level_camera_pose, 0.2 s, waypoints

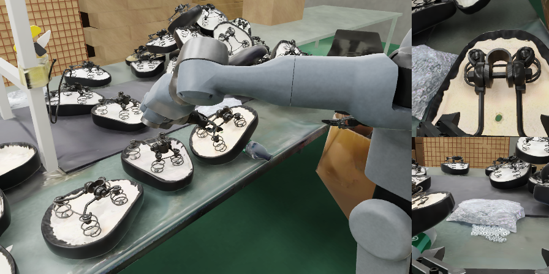R 446 486 1013, -70 24 68, 69 -2 72, 103. L 33 521 1018, 58 51 63, 65 17 -74, 88. Camera 661, 0 49 87, 100 -1 0
R611621503430524568569498572103 L508630504558551563565517426088

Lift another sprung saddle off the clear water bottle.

L511631506559551563565517426089
